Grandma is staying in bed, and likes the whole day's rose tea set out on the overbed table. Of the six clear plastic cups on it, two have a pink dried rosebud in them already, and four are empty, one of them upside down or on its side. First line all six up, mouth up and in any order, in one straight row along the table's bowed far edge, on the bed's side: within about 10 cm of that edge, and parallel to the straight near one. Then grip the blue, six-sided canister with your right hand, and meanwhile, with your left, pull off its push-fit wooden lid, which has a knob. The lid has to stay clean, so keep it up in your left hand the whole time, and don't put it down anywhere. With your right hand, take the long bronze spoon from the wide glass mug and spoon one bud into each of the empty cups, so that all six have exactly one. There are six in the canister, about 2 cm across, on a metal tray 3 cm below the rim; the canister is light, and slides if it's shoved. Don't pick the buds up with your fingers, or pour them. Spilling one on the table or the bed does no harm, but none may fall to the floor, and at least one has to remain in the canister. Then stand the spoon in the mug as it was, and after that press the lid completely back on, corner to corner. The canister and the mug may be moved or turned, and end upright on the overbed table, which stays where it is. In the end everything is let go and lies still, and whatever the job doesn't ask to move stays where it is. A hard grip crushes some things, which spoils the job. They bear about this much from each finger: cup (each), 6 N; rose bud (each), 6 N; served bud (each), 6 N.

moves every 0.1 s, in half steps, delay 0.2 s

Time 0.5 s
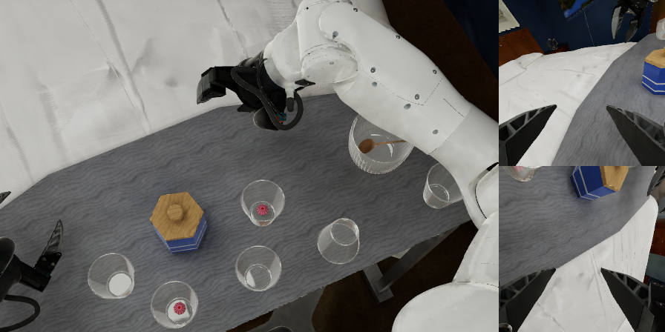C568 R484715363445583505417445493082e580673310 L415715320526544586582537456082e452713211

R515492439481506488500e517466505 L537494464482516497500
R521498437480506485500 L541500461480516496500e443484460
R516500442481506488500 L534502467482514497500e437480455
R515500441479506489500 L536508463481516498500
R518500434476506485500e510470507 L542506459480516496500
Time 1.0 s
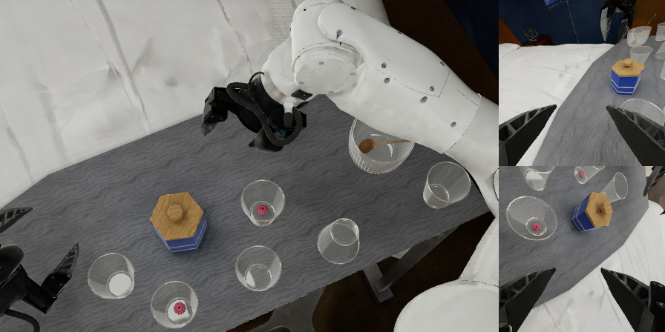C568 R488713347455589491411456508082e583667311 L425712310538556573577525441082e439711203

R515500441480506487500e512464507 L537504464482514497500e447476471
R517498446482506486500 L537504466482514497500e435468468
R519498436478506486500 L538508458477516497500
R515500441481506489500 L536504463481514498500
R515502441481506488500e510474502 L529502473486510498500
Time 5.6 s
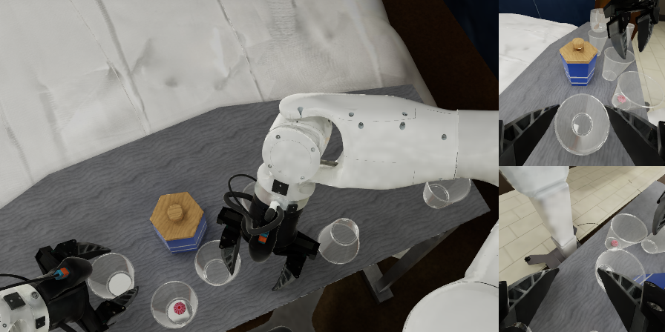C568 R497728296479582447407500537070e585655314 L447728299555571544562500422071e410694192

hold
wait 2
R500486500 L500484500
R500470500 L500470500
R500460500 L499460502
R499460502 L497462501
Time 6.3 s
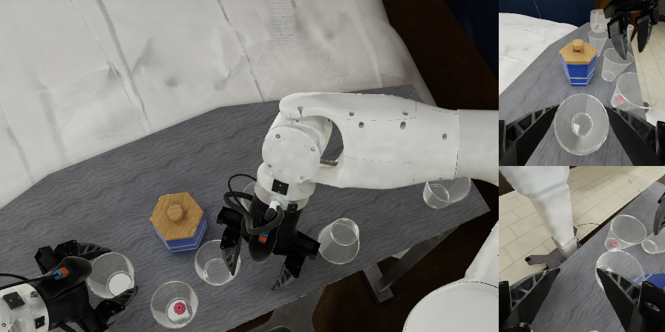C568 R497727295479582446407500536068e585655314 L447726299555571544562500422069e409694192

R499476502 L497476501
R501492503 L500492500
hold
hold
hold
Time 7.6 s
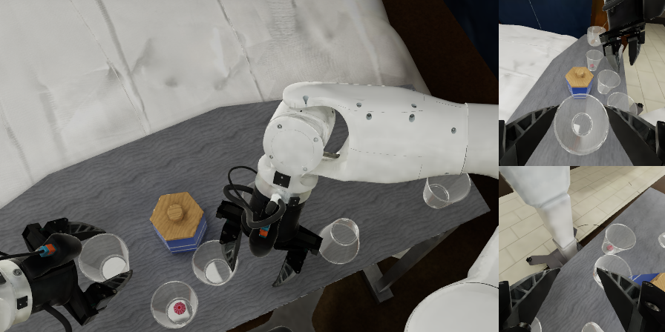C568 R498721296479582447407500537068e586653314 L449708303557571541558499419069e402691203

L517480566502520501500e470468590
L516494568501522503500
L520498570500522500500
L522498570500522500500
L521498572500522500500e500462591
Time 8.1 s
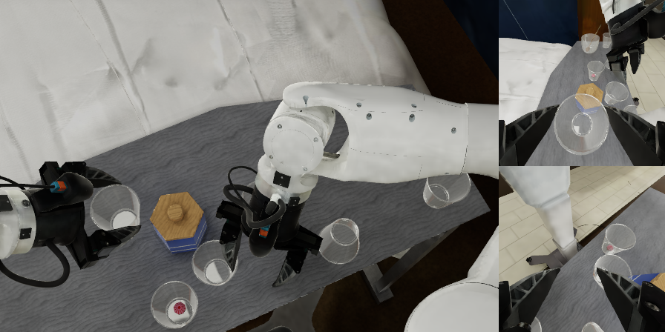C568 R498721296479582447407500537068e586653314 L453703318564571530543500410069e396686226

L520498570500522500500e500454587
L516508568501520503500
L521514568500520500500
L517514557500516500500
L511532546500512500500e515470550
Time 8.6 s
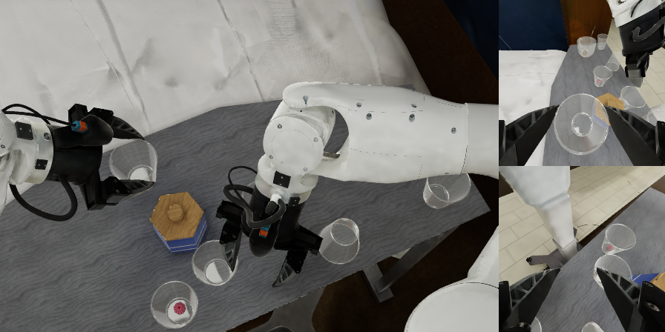C568 R498721296479582447407500537068e586653314 L459704337569571516522500402069e399678249

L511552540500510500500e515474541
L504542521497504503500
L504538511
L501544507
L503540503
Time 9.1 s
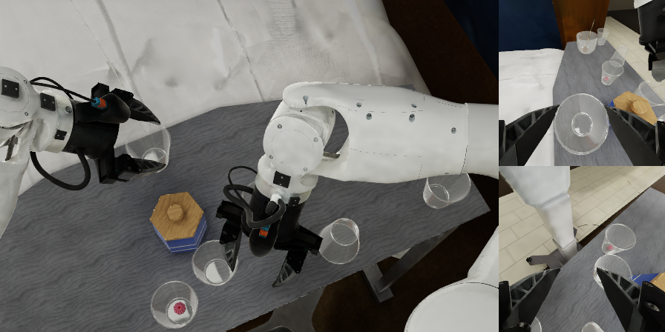C568 R498721296479582447407500537068e586653314 L461712345570571511515500401069e404675259

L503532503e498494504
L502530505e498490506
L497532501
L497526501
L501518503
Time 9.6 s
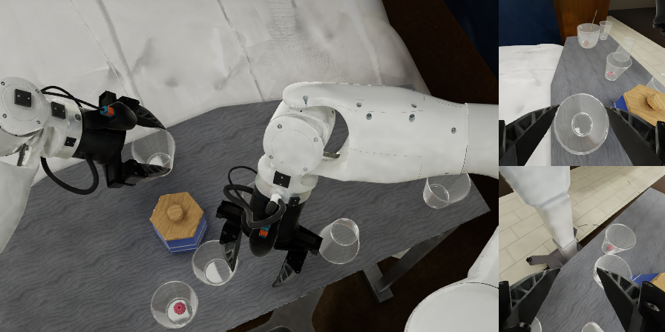C568 R498721296479582447407500537068e586653314 L462721346570571511516500401069e405675260

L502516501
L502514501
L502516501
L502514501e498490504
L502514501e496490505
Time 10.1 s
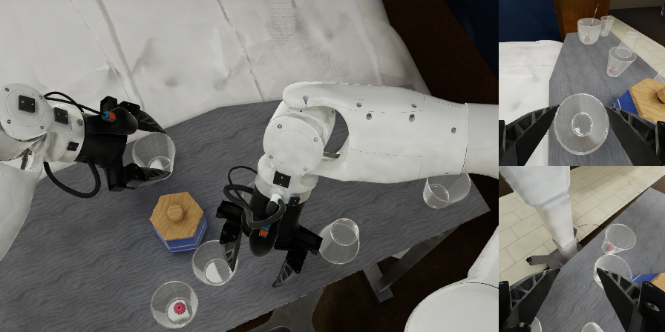C568 R498721296479582447407500537068e586653314 L462725346570571511516500401069e405676260

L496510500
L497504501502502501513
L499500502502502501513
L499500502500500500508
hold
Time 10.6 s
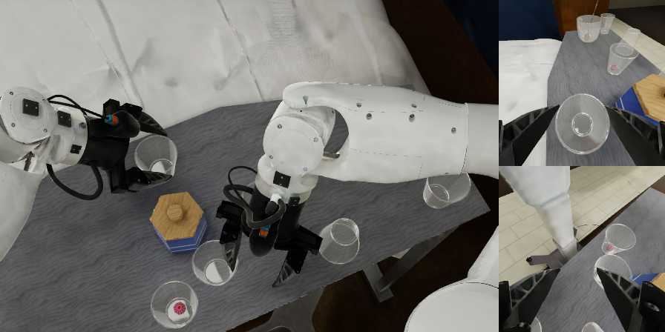C568 R498721296479582447407500537068e586653314 L462728346570571511515500401077e405675260

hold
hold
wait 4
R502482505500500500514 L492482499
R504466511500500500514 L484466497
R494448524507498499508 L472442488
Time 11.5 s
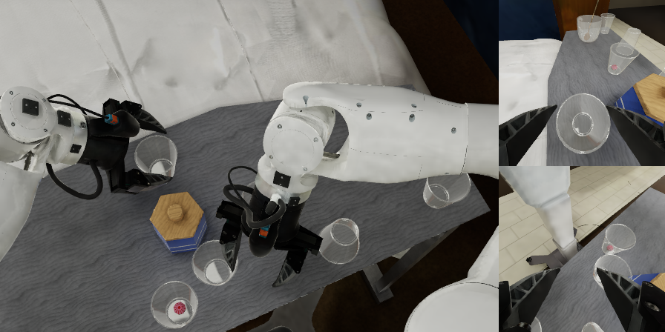C568 R498720296479582446407500536071e586653314 L462727346570571510515500401081e405675260

R487438529512494497500 L467428475
R473458521518488499500 L475440457
R464486513520484498500e455474535 L487462440
R463500506519484495500e446470535 L495476430
R463502510521484496500 L496478429e460484437
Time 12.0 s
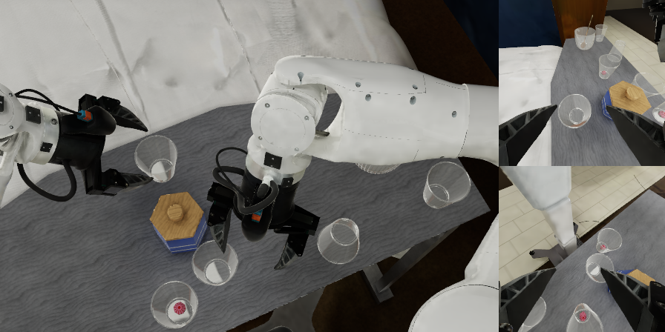C568 R495710300484586452405499531081e582649317 L456714340570571511515500401081e397671254

R462506508521484496500 L498480429e462480436
R463508504519484495500 L497484427
R475506502512490497500e459470519 L499490452
R478504501512492498500e463464515 L498488454
R477504508514490497500 L497484440
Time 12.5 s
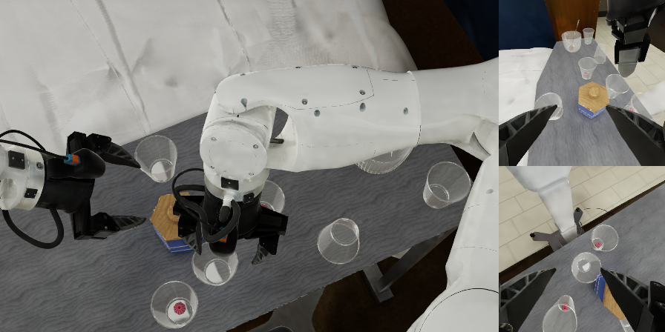C568 R487712301493594465402499518081e569645324 L455709323570571510515500401081e388668239

R472506505517488496500 L496480429
R481506503510494498500 L498488454
R491502501e483470504 L498490458
R497500503e491466501 L500488454
R498498506 L498488454
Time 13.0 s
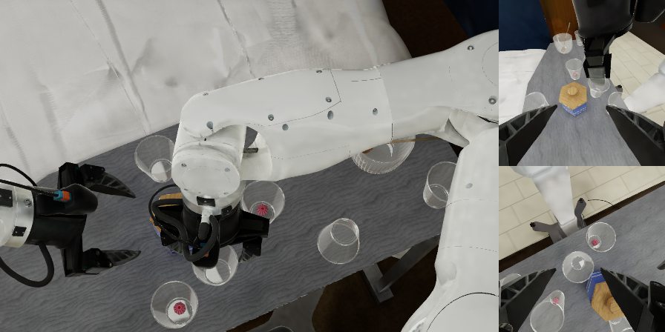C568 R483713301497596473401500511081e561640327 L455705310570571510515500401081e385665227

R497498503 L499492462
L497494471
Re494476499 L499496482
Re494472499 L500496485
R500498504 L500496485
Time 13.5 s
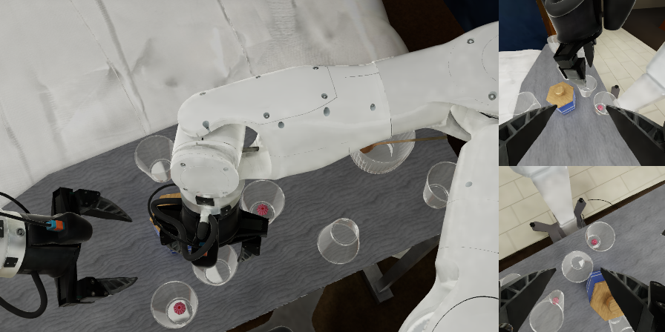C568 R482713302497596474401500512081e560636327 L455703301570571510515500401081e383662218

L498496484
L499496487
L499498487
Re494476498 L499498487
Re494476498 L498498488
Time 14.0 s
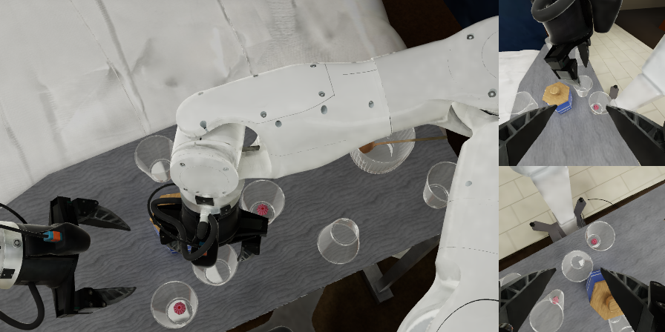C568 R482713302497597474401500512081e560633327 L455701297570571510515500401081e382660215

L499498493
hold
hold
hold
hold
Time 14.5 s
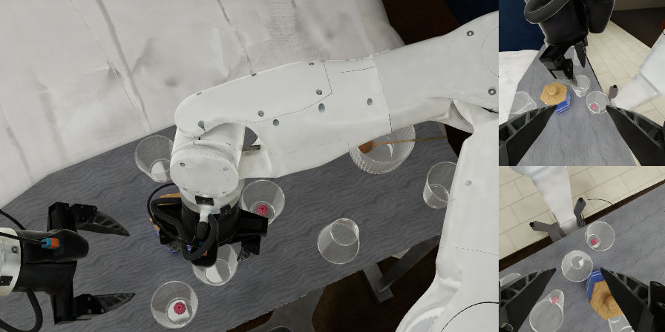C568 R482713302497597474401500512081e559630327 L455701295570571510515500401081e382659213

hold
hold
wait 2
R501520498
R500538496
R502558490
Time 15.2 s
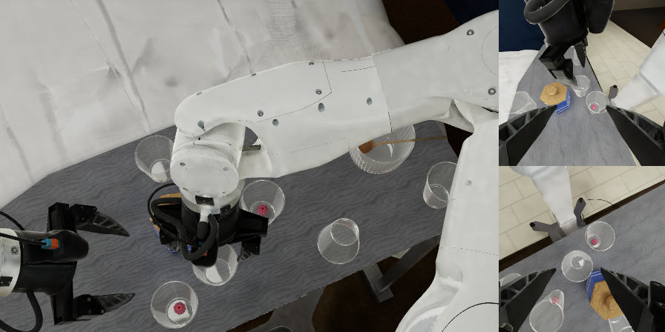C568 R482713302497597474401500512081e559630327 L455701295570571510515500401081e382659213

R500564489
R504544491
R503534493
R500536496
R502528494
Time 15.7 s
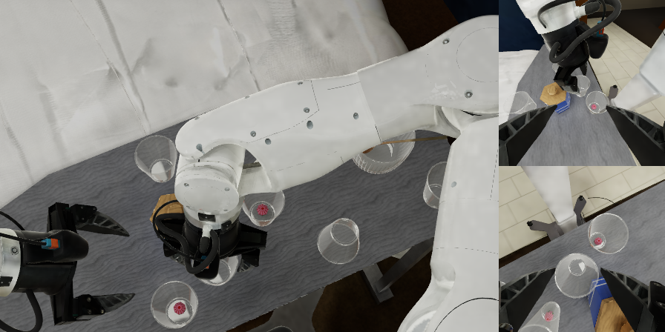C568 R482725301497597474401500511081e557635328 L455701295570571510515500401081e382659213

R502512496501500498495
R500502500500500500495
R500502500500500500495
R502502501500500500495
R502502501500500500495
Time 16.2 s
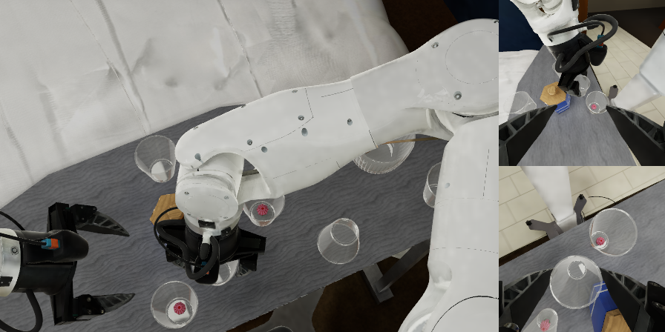C568 R482729300497597474401500511077e555637328 L455701295570571510515500401081e382659213

R500502500500500500495
R500500500500500500495
hold
hold
hold
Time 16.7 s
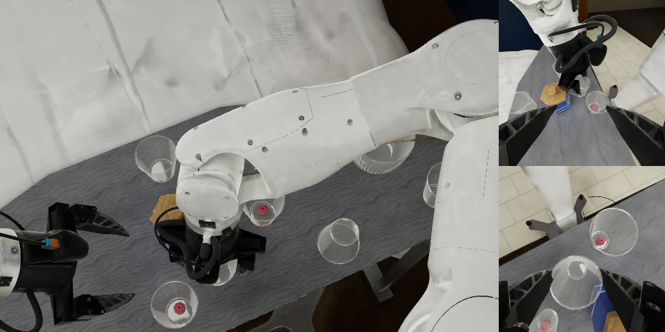C568 R482729300497597474401500511069e556637328 L455701295570571510515500401081e382659213

hold
R500484500
R500470500
R498462499
R500460500
R499476502
R499490502
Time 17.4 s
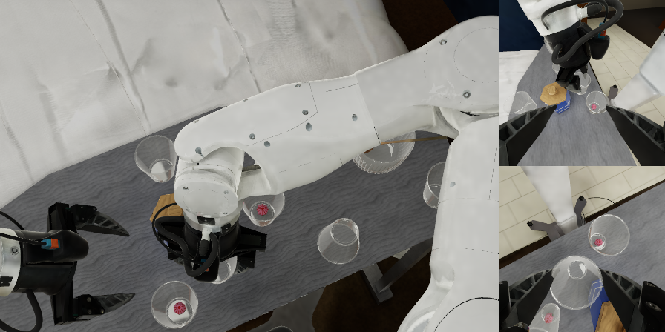C568 R482724300497597474401500511069e556635328 L455701295570571510515500401081e382659213

hold
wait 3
R501480503
R500460504
R501432522502506501500
R506412537502512501500
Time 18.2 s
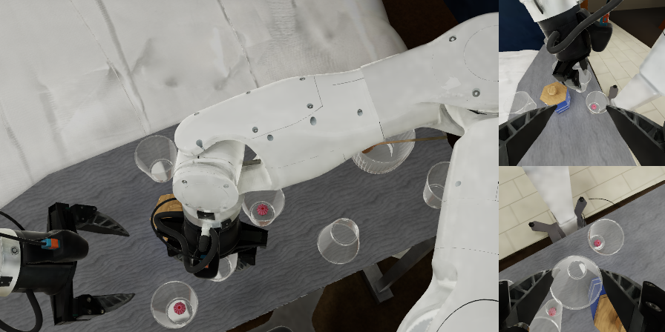C568 R483719300497596474401501511069e558633327 L455701295570571511515500401081e382659213

R507434560501516503500
R509464571501520503500
R514478574500522500500
R509486545500512500500e512480492
R510496548502512501500e509480493
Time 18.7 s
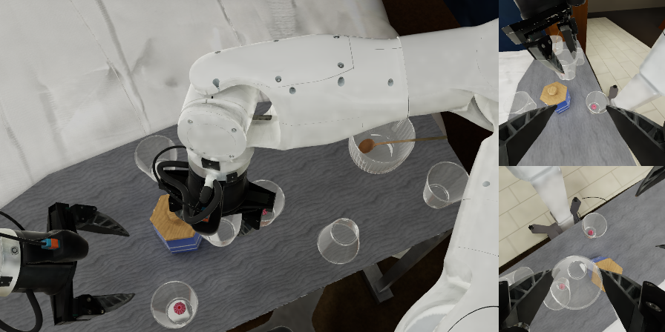C568 R485705312494597474403500523069e565627325 L455701295570571511515500401081e382659213

R514500563502516501500
R515500576500522500500
R511502550500514500500
R510510548500512500500
R513516560500516500500e498496499
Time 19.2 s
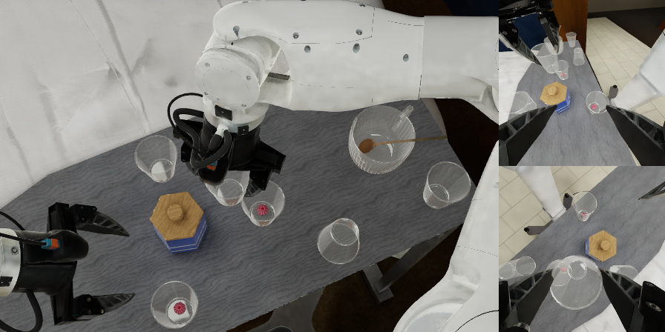C568 R488704326490597476407500536069e568625323 L455701295570571511515500401081e382659213

R517518573500520500500e496496500
R512510549501512498500
R509516545500510500500
R510528552500510500500
R515536565500514500500
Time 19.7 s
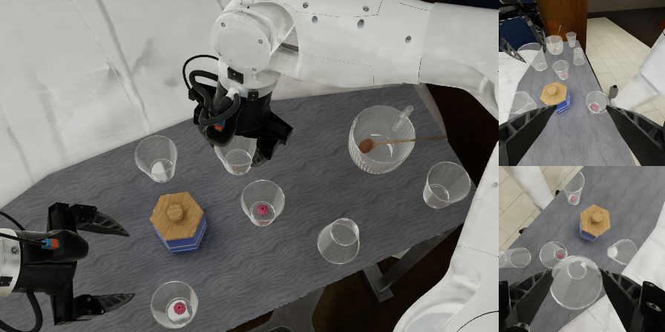C568 R490707339488597477412500547069e568625323 L455701295570571511515500401081e382659213

R510526542500508500500
R509530539499508497500
R509538550500510500500e476508509
R513544556500510500500
R511530535499506497500
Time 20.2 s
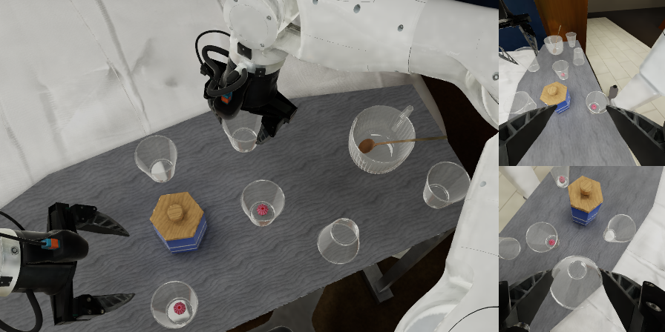C568 R493713352485597479416500555069e565628325 L455701295570571511515500401081e382659213

R504530521
R501534513500502500500
R503538512
R504532511
R503524508
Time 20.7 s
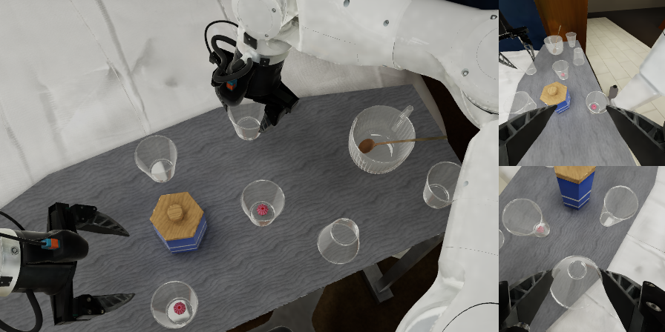C568 R495721360484597479419500559069e561631326 L455701295570571511515500401081e382659213

R502520505
R501518503
R502516501
R500516500
R500516500
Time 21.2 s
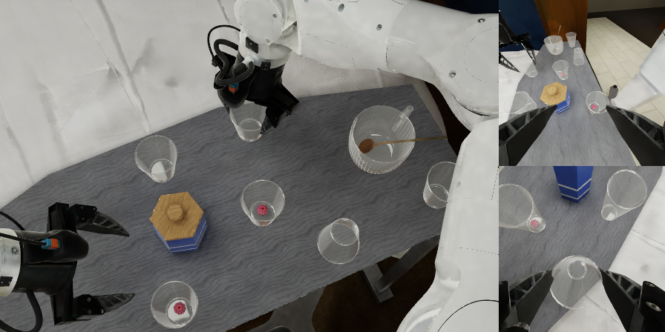C568 R495726361485597479419500559069e560634327 L455701295570571511515500401081e382659213

R500516500
R502512501500502500513
R502506501500502500513
R502504501500500500508
hold
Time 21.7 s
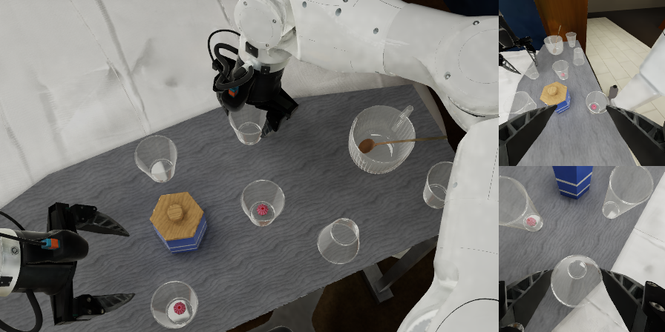C568 R495728362484597479420500559077e559635327 L455701295570571511515500401081e382659213

hold
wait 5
R499486502 L517504505501502498500
R501472503 L535506511500504496500
R502456505 L555512513498506495500
R502448505 L565514517501506494500
